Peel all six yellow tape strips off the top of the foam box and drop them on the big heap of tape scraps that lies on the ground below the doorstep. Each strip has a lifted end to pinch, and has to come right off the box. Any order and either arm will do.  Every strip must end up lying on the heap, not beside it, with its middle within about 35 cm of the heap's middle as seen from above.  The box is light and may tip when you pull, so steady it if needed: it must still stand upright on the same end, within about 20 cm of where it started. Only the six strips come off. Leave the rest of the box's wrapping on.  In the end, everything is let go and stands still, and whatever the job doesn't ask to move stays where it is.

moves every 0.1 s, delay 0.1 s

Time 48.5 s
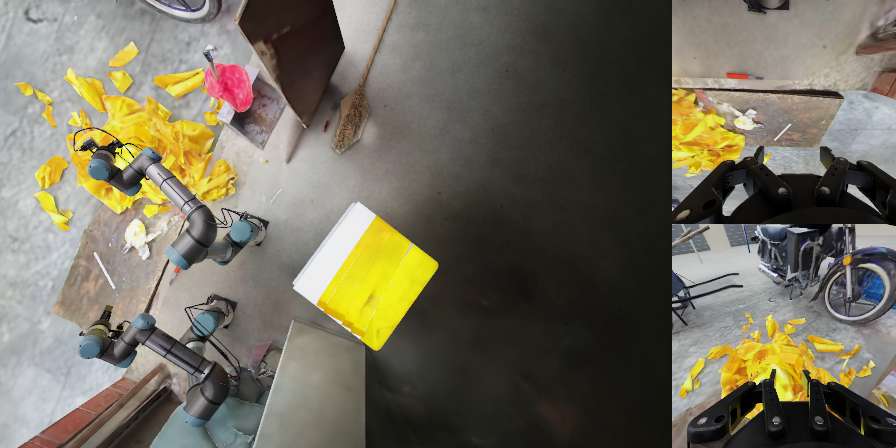C587 R246872355462575553585506553044 L245875158456589513468498405088

R625469493494518498500
R625469493494518498500
R625470493494518498500
R625470492494518498500
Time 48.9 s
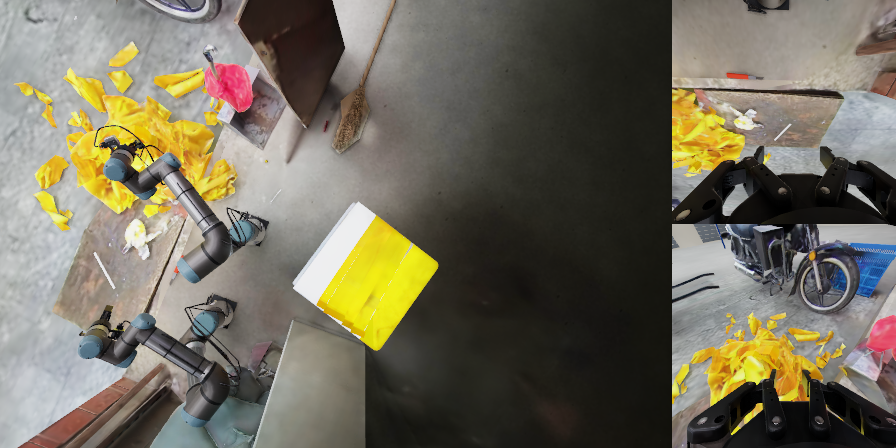C587 R276864354471579555592506539044 L245875158456589513468498405088

R625470492494518498500
R624470492494519498500
R624469491494519498500
R624469491494519498500
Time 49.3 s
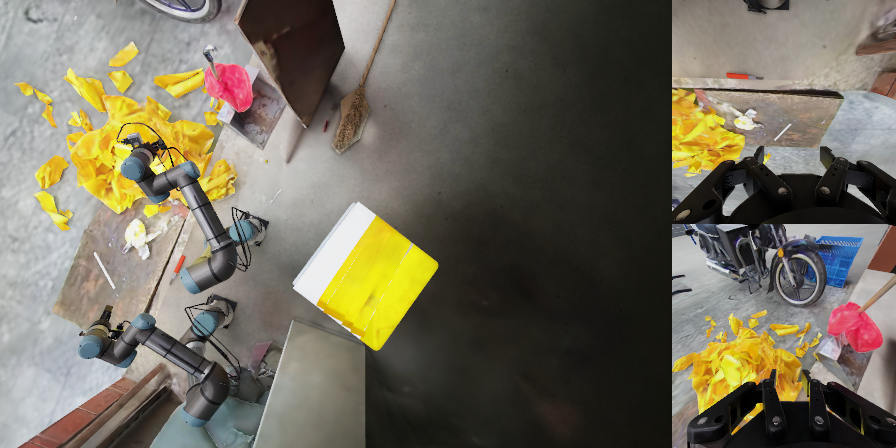C587 R307857354481582554597506524044 L245875158456589513468498405088

R624468491495518498500
R623468491495518498500
R623468491495518498500
R622467489495519498500
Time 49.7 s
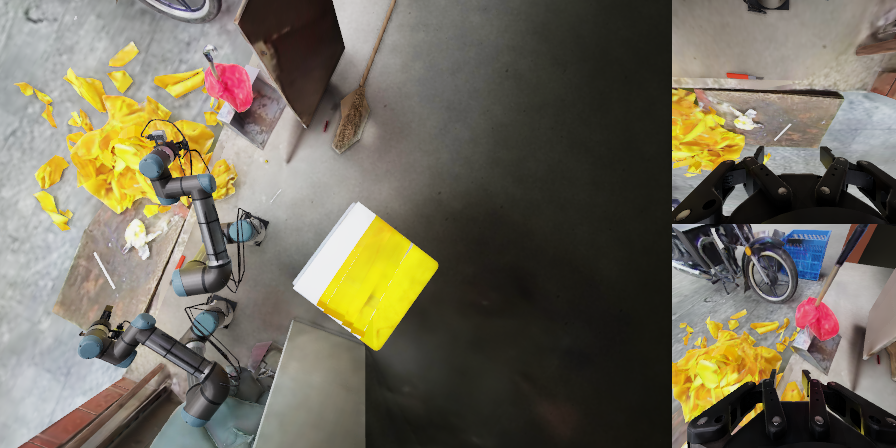C587 R337849353491585553599505509044 L245875158456589513468498405088

R622467488495519498500
R621466484495520498500
R621465480496521498500
R619463473496523498500
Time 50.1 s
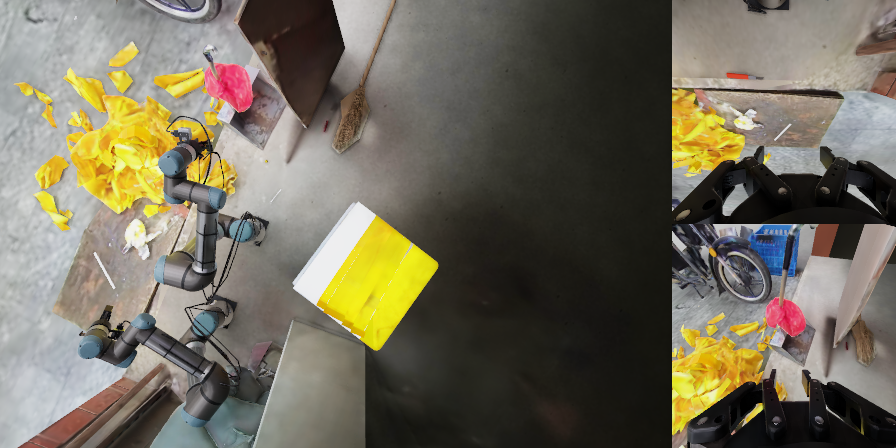C587 R367842351501587549600503493044 L245875158456589513468498405088

R618462468497525498500
R615461460498528498500
R613461455499530498500
R609460447500532497500
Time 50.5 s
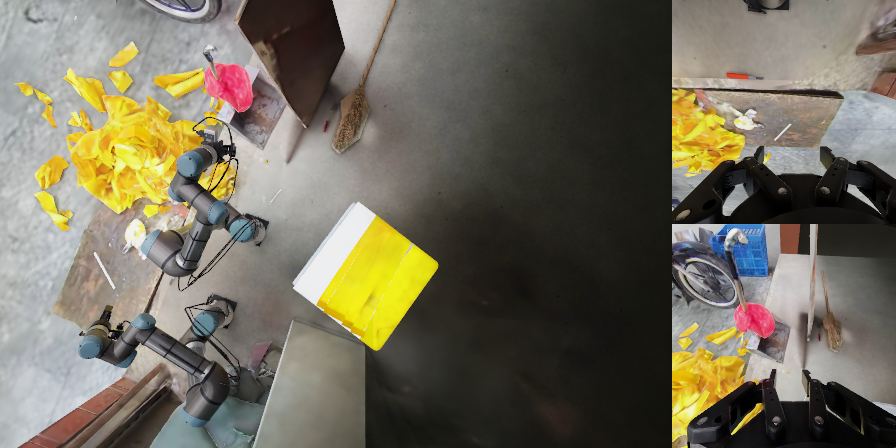C587 R392834346511588546597501476044 L245875158456589513468498405088

R606459442500533497500
R602458435501535497500
R598458430502536496500
R594458423502537496500
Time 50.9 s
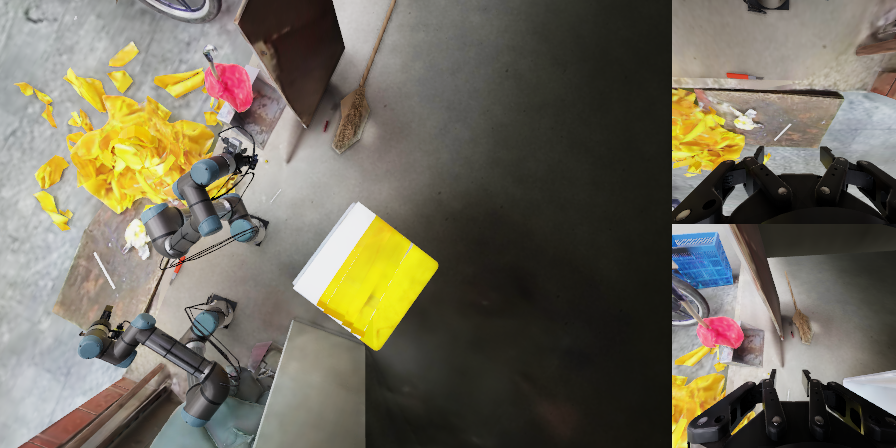C587 R422823332526588541585498448044 L245875158456589513468498405088

R590458418503538496500
R584459412504539496500
R580460407505539496500
R573464401506540495500
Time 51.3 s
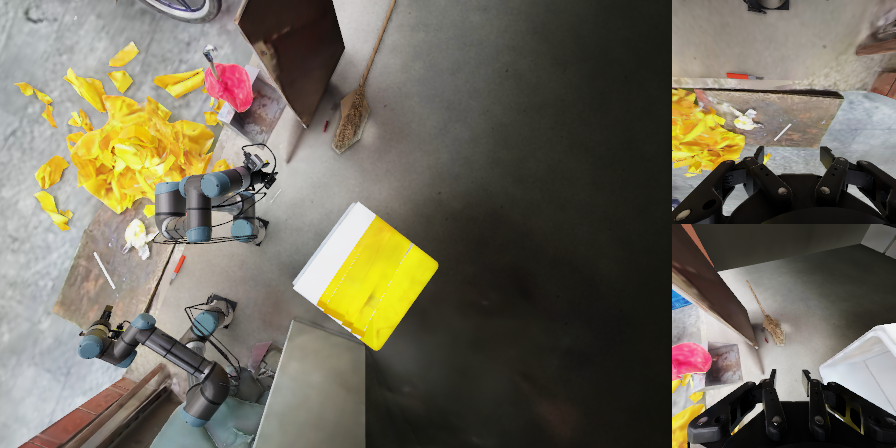C587 R444813313541586532565498424044 L245875158456589513468498405088

R568467396507541495500
R560471390508542495500
R553475386510542494500
R544481381511541494500
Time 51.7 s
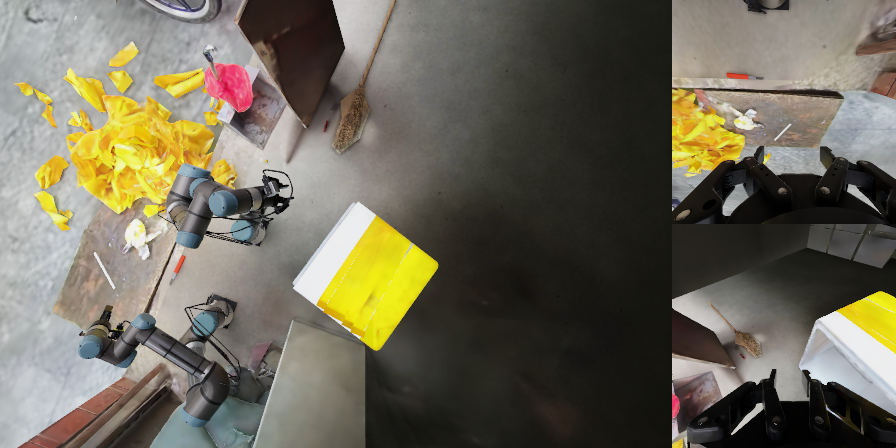C587 R462805289553582521536500407044 L245875158456589513468498405088

R536485378512541494500
R526491375513539494500
R518495373514538494500
R509501372515537493500
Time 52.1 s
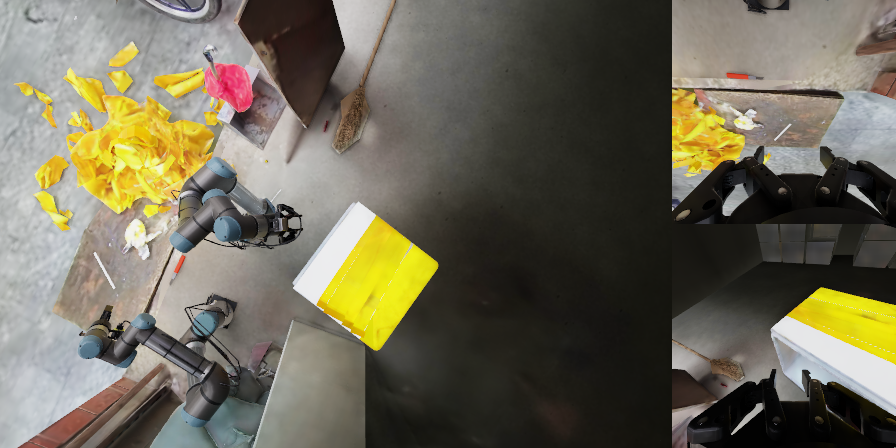C587 R472801261562578509503509400044 L245875158456589513468498405088

R501505371515535493500
R495509372515534493500
R491512373516533493500
R489512384514530494500
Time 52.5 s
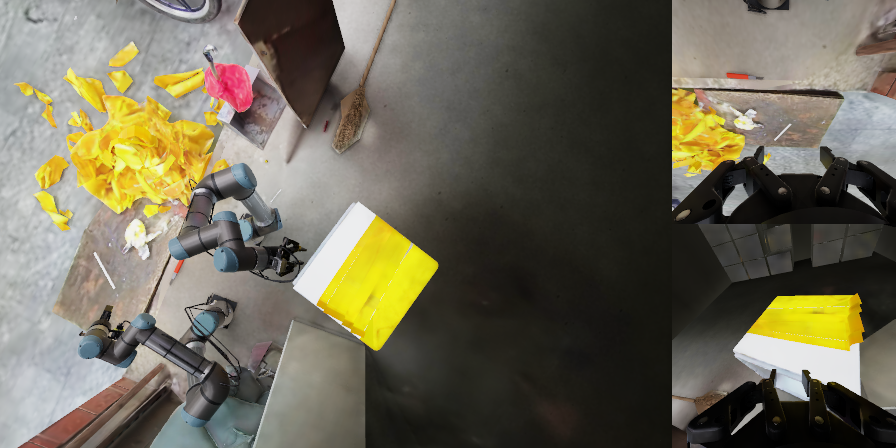C587 R474801234566575500478520405044 L245875158456589513468498405088

R488512394513527494500
R490510416511521495500
R492508434509517496500
R494505457506511497500
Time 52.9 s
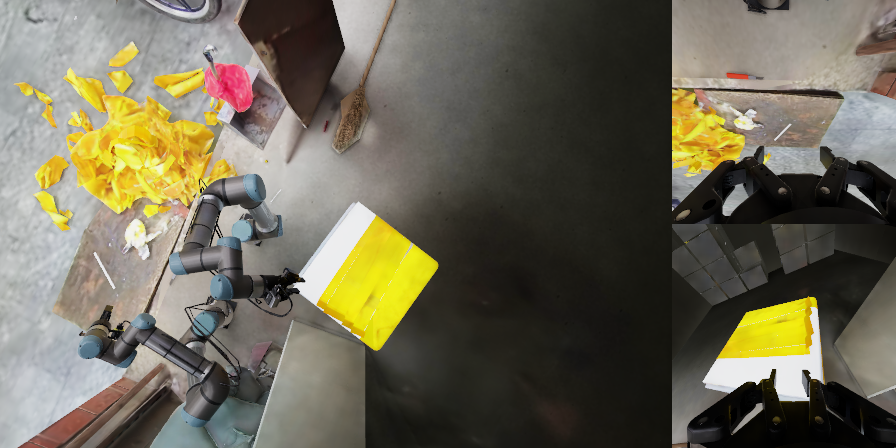C587 R472804204569572492456533417044 L245875158456589513468498405088

R496503474504507498500
R498502486502504499500
R499501493
R500501497
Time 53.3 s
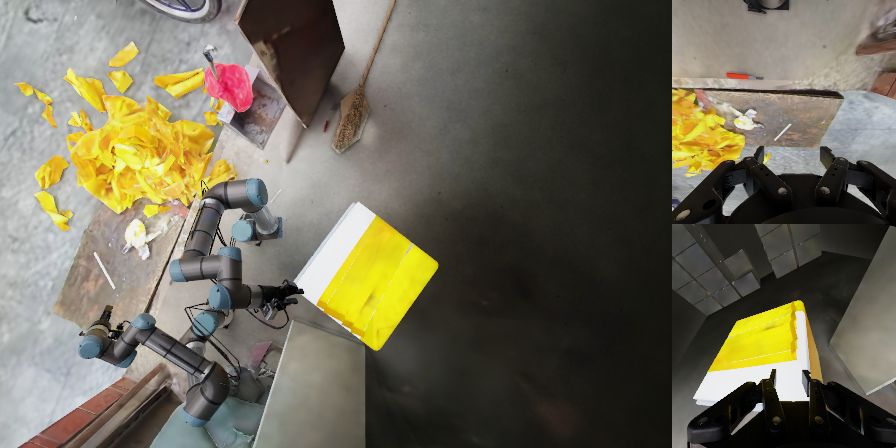C587 R471805196570571489450537422044 L245875158456589513468498405088

hold
hold
hold
hold
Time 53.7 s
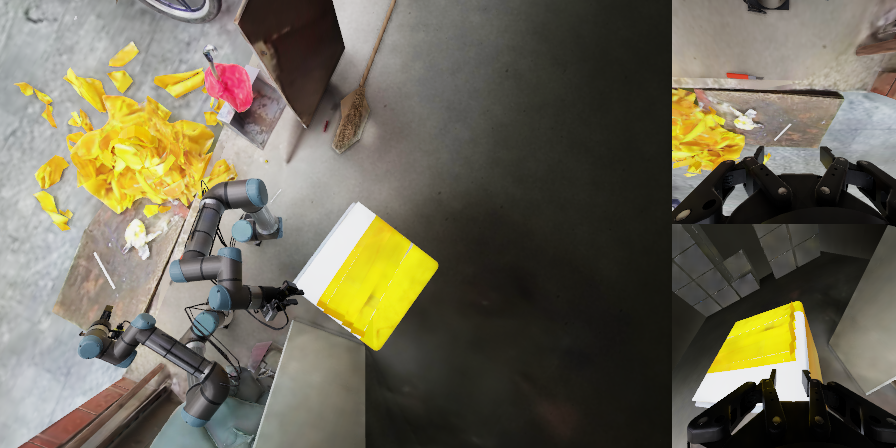C587 R471805195570571489450537422044 L245875158456589513468498405088

R505504498
R510507497
R524515492
R535521488
R543527486
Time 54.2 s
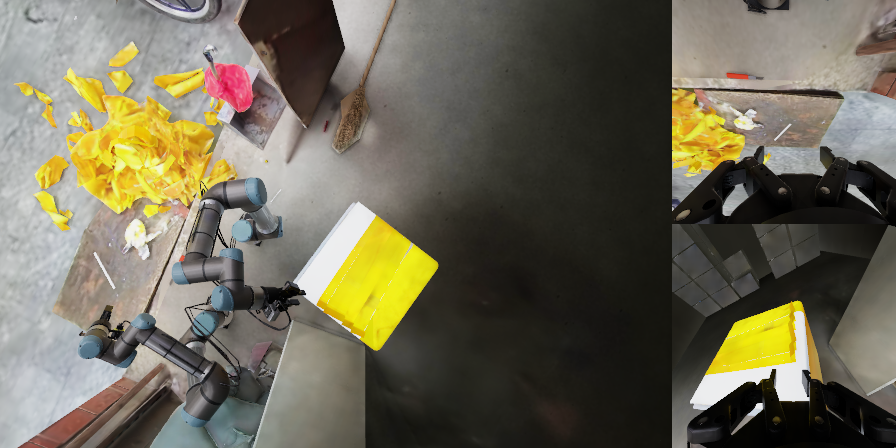C587 R473807195570571489450537422044 L245875158456589513468498405088

R547531486
R546534488
R544535489
R537531492
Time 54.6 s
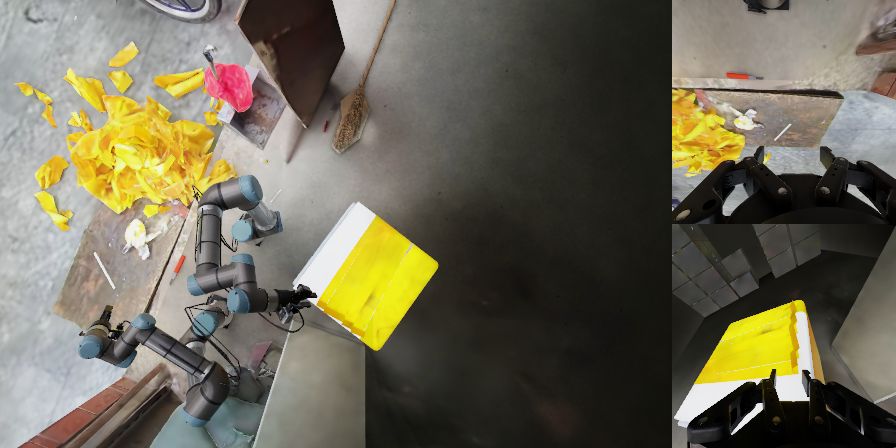C587 R484814191570571489450537422044 L245875158456589513468498405088

R531527494
R521519496500500500460
R513512498500500500460
R507507499500500500460
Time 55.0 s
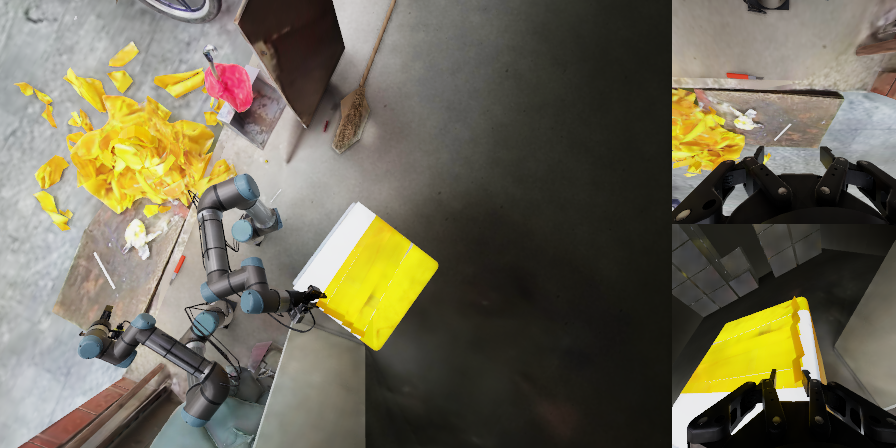C587 R492820190570571489450537422044 L245875158456589513468498405088

R504504499
R502502499500500500469
R500500500500500500483
R500499500500500500495
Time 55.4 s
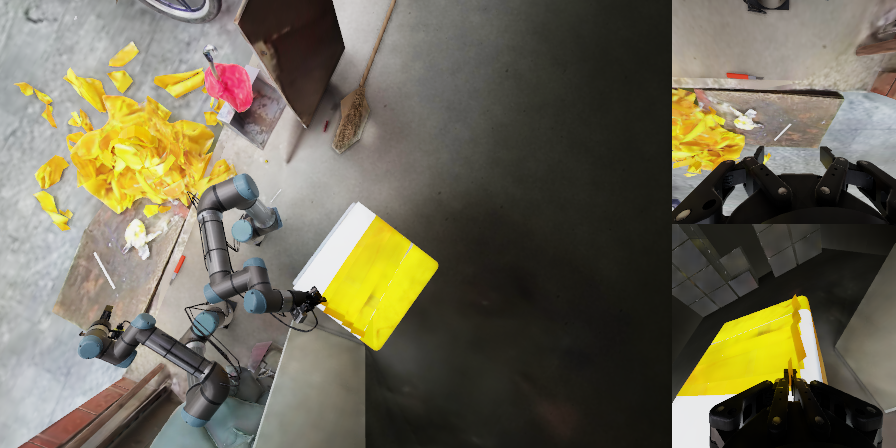C587 R493822189570571489450537422005 L245875158456589513468498405088

R499499500500500500495
R499499500500500500495
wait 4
R502495507499499500495
R506490513498499499495
R514480528495497497495
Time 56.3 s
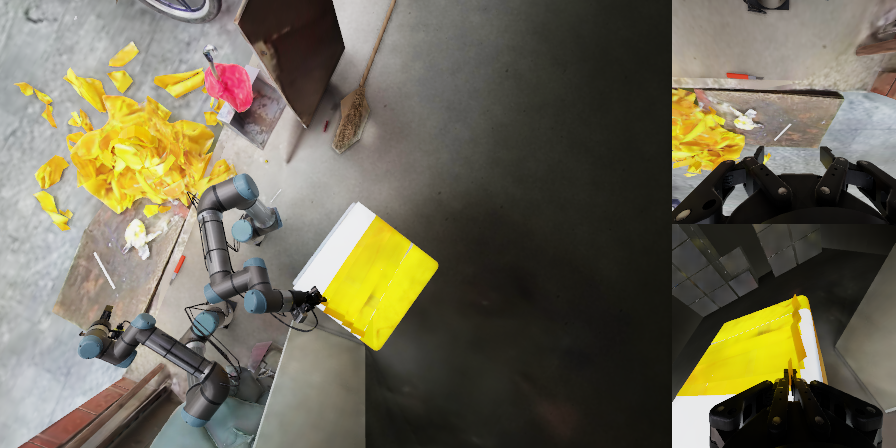C587 R493822190570571489450537422005 L245875158456589513468498405088

R522472542493495496495
R529464555491494494495
R534459565489493493495
R537455571488492492495
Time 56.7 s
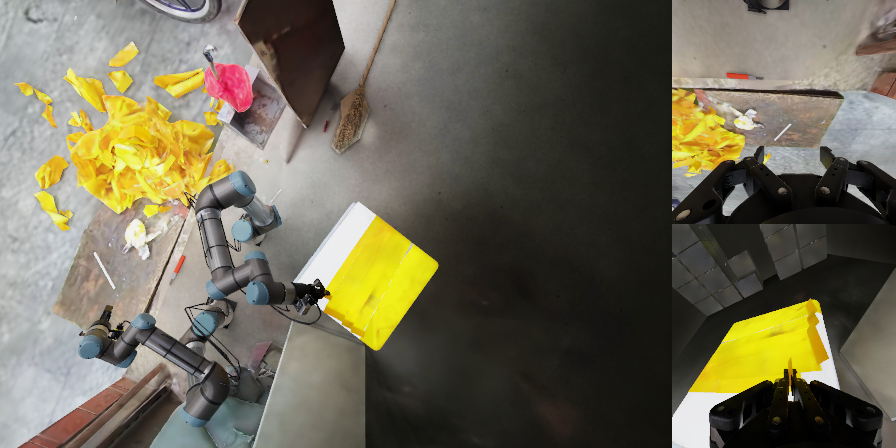C587 R498816198572568488453535419005 L245875158456589513468498405088

R539453575488492492495
R539451576488492492495
R539451577488492492495
R540451577488492492495
